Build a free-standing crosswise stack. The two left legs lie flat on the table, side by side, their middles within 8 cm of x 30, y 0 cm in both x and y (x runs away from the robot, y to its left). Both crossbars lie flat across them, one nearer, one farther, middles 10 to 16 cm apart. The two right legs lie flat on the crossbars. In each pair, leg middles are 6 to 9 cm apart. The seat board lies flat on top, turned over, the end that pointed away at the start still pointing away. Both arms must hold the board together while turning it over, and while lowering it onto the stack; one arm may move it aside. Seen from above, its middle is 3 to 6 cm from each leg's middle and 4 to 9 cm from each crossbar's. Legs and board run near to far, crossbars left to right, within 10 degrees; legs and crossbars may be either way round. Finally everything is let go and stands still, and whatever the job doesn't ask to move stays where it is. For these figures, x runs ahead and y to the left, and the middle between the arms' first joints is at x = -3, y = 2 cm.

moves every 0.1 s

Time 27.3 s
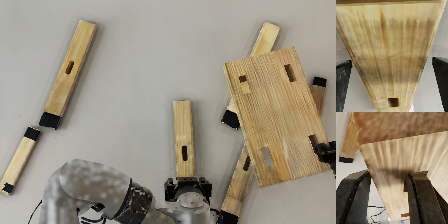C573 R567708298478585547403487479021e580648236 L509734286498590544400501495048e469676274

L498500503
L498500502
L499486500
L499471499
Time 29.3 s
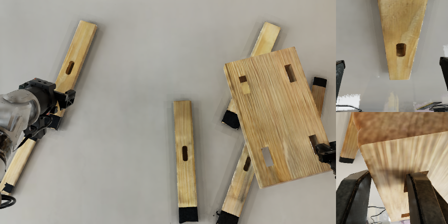C573 R567708298478585547403487479021e580648236 L449722328518585550405502530057e438656267

L492499502
L493499502
L493499502
L493499502
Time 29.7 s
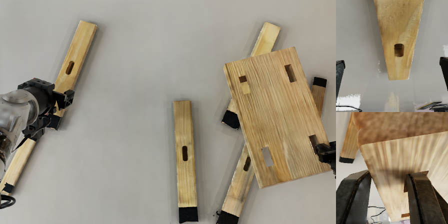C573 R567708298478585547403487479021e580648236 L448722328517585550405501531057e438656266

L495499502
L497500501
hold
hold
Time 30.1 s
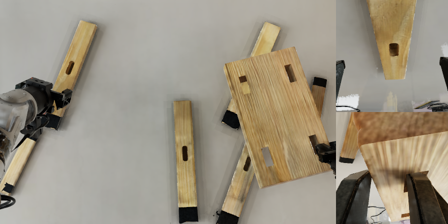C573 R567708298478585547403487479021e580648236 L447721328516585551405500530057e438657266

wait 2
L502511506
L504522513500499500500
L503526515
L500522514501497499500
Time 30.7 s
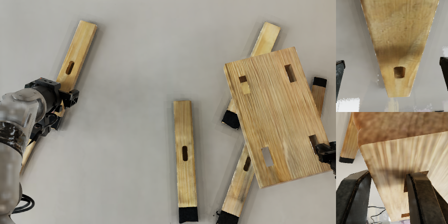C573 R567708298478585547403487479021e580648236 L449730331516586549405501531057e443664270

L498518509502497499500
L497515506
L497507504501499500460
L500501503501500500460
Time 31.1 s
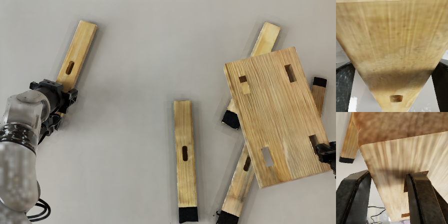C573 R567708298478585547403487479021e580648236 L448736332516585550404501529043e447670271

L499499502500500500460
L500500500500500500466
L499499500500500500466
L500500499500500500466
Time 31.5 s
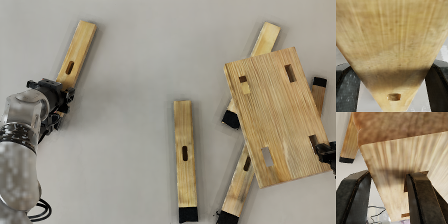C573 R567708298478585547403487479021e580648236 L448735333516585551404500529035e447671271

L500487500
L501474500
L511467490500498499490
L523469479499496499490
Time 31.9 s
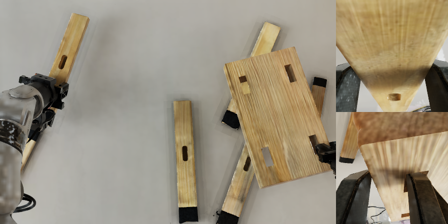C573 R567708298478585547403487479021e580648236 L446726331512584552403497526035e442662269

L541483461498494497490
L555495450498493497490
L560499444500492496490
L562495445501491496490
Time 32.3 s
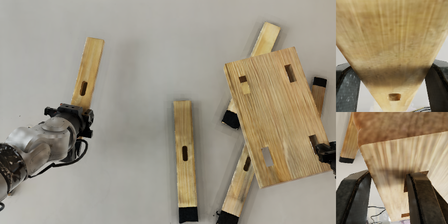C573 R567708298478585547403487479021e580648236 L461724315506585552401497515035e436656264

L559495444501490496490
L556495444501489497490
L553495447501489497490e518530515
L547494451501489497490e528535517
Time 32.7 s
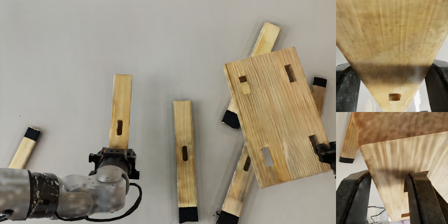C573 R567708298478585547403487479021e580648236 L477725298499586552400497504035e439662267

L536499465502491496490
L527505476503494496490
L514513488503496497490
L507515496502499498490
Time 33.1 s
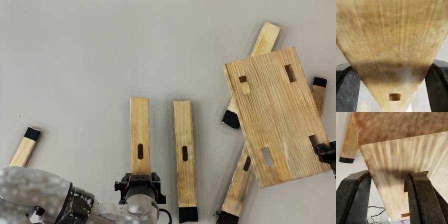C573 R567708298478585547403487479021e580648236 L488728288496585552400498496035e448673271

L503508501e506503501
L505502500e505498502
L506499498
L504500497
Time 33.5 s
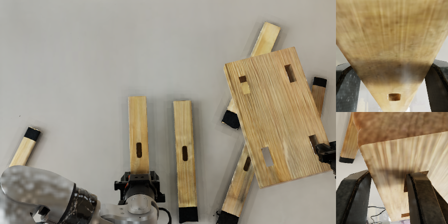C573 R567708298478585547403487479021e580648236 L487731289495584554400498495035e449674271

L505499497
L505499497
L504499497
L504499497
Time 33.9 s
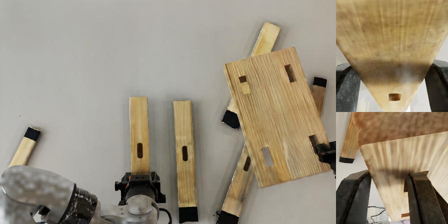C573 R567708298478585547403487479021e580648236 L488731289496584554400499495035e449674271

L503499498
hold
hold
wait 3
L500504500
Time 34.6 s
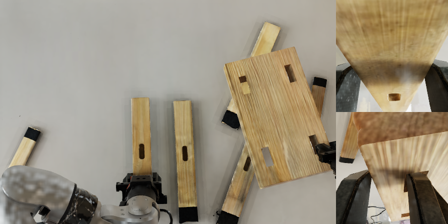C573 R567708298478585547403487479021e580648236 L489731288497585553400500495035e449674271

L500508499
L499510500
L498510502
L499506503502500500515
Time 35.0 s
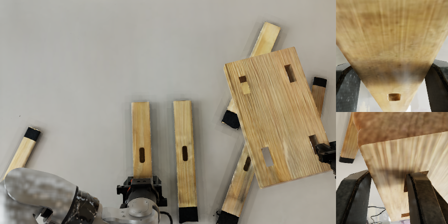C573 R567708298478585547403487479021e580648236 L489734287497585552400500495035e449676271

L500503503502500500515e504498502
L500500503502500500512e504497503
L498500502
L497501501
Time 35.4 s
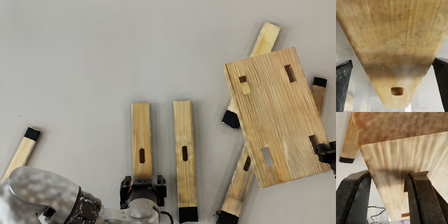C573 R567708298478585547403487479021e580648236 L489734288498584553400501495048e450676271

L498501501
L498500501
L499485500
L499470498
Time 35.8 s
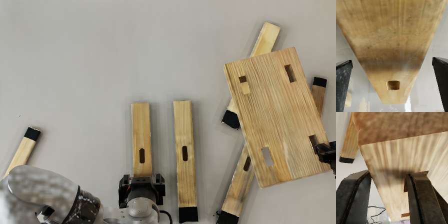C573 R567708298478585547403487479021e580648236 L489733288497584554400500495048e450675271

L486467502498503500500
L472472508497506500500
L452490516495510501500
L445505517493514500500
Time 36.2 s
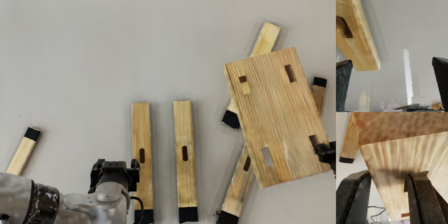C573 R567708298478585547403487479021e580648236 L475722294500584554400500500048e437660264

L433512511492517501500
L428510505493518502500
L426504497495520502500
L425500493495520502500
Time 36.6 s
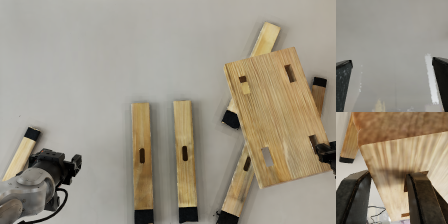C573 R567708298478585547403487479021e580648236 L450723296511586549402502520048e425651247

L432499490496517503500
L439499490496515503500
L455498493497511503500
L464497496499507503500
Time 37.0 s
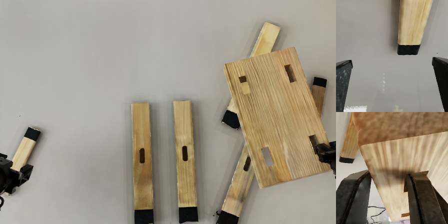C573 R567708298478585547403487479021e580648236 L432722292518588543407502536048e423650238

L480499498499504502500
L488500501
L494501501
L495501500
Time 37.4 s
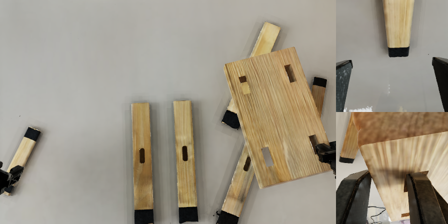C573 R567708298478585547403487479021e580648236 L429721292519588542408502538048e423650237

L495501500
L495501500
L496501500
hold
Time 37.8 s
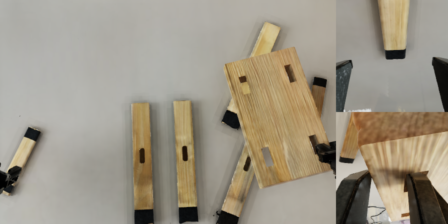C573 R567708298478585547403487479021e580648236 L428722292518589542407501538048e423650238

hold
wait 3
L502511506501499500500
L504522512
L504527514
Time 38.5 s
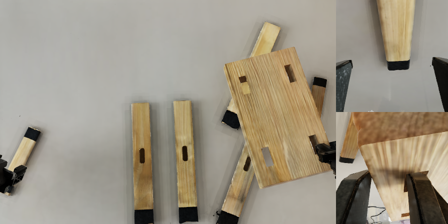C573 R567708298478585547403487479021e580648236 L429726293518589541408500540048e423651241

L501524513501496499500
L498520508501496499500
L498517505502497500500
L497509503502497500460
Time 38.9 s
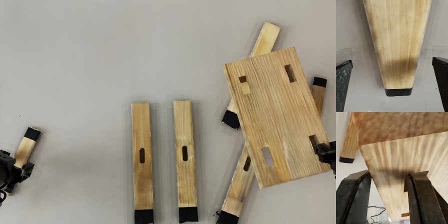C573 R567708298478585547403487479021e580648236 L430735296518589542408500538041e424656248

L497503501501498500460
L497499501500498500466
L498499499500498499475
L498500499500498499475
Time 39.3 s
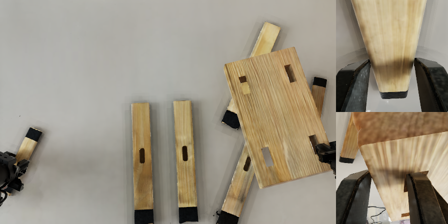C573 R567708298478585547403487479021e580648236 L430735296517589543407500538025e424657248

L498499500500498499475
L498485499
L499471499
L516466500499507500490
